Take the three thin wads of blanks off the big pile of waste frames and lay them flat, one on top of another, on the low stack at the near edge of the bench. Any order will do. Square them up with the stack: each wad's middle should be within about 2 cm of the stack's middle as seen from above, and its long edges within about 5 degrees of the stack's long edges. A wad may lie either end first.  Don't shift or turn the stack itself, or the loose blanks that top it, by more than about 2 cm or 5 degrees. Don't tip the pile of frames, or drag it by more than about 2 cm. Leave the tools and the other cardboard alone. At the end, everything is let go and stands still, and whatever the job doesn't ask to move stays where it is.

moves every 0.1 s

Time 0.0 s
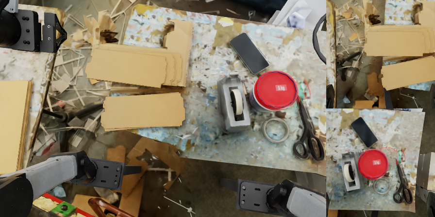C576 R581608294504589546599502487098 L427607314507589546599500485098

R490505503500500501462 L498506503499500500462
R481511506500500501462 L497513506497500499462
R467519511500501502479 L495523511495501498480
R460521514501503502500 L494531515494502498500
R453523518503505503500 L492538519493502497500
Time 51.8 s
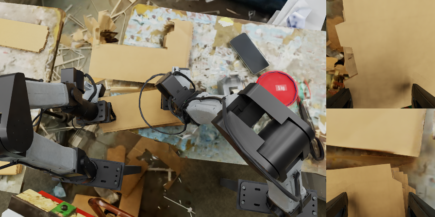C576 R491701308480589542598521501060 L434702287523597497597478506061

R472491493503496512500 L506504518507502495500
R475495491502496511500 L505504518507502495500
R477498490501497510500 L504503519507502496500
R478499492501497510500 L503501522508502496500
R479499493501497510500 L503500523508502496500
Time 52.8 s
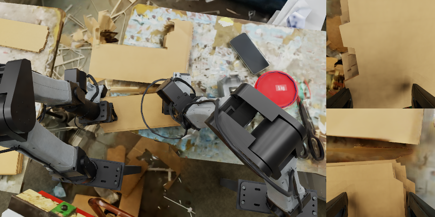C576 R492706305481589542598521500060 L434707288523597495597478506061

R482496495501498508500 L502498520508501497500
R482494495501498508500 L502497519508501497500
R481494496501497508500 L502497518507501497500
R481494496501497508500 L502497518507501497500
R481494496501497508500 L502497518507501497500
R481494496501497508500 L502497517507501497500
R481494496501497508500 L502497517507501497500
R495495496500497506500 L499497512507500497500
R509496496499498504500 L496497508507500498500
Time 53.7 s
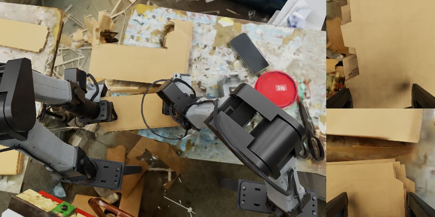C576 R492706304481589542598521500060 L434707289523597496597477505061

R518496496498498503500 L491497505507500498500
R527495498497499501500 L486497502506501499500
R531496497497499498500 L478497505506501501500
R532497498498500496500 L472498507506501504500
R524485498499500496500 L474488507505502505500
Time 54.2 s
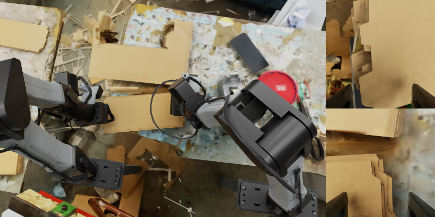C576 R498707303478590538597524501060 L431707287528596499596472505061

R518472498500500497500 L478477506504502506500
R514456497 L481462506503502506500
R515449494 L481453505502501506500
R517448488499501496500 L482449499500501505500
R517451484497501495500 L484449493497501504500
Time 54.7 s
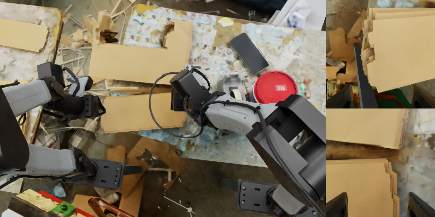C576 R499689304475588540597526503060 L427691292527596505596473502061

R515459482497501494500 L487455489496501504500
R513464483497502494500 L489460488495500504500
R511478486497502495500 L490475488496500504500
R513489491498503495500 L489486491497500504500
R514496496499503495500 L488494494498500505500
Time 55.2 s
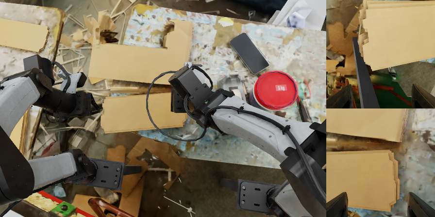C576 R499679299476590537597524504060 L427680289528596501596472503061

R513496498500503496500 L488496498500500505500
R511495500501503497500 L487496502501500506500
R511494501501503497500 L486497503502500506500
R510494501501503498500 L487497504502500506500
R508495502501503498500 L490498503502500505500
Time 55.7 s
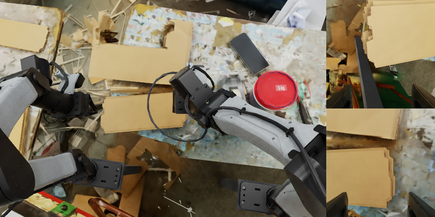C576 R501678299479590537597522503060 L425680288526597500597474503061

R504498501 L494499502501500503500
R503501500 L497500501
hold
hold
hold
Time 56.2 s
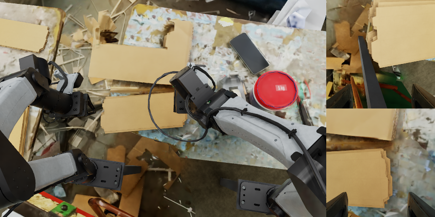C576 R502678299480590538598521501060 L424680288523597501597477503061

hold
hold
hold
hold
hold
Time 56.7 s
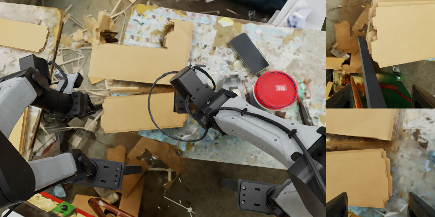C576 R502678299480590538598521501060 L424680288523597501597477503061

hold
hold
hold
hold
hold
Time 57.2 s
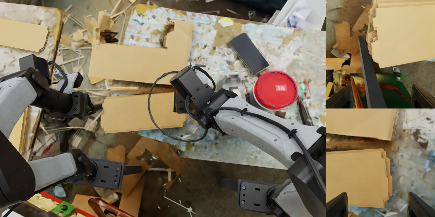C576 R502678299480590538598521501060 L424680289523597501597477503061

done
